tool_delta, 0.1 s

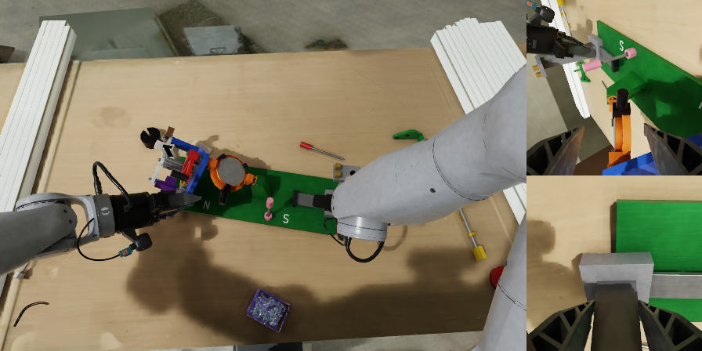R 182 703 286, 6 91 41, -99 0 16, 33. L -148 607 258, 82 43 37, -49 86 9, 49. Camera 757, 0 89 46, 100 0 0

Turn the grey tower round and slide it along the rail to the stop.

R500495500500500500467 L500500500500500500501
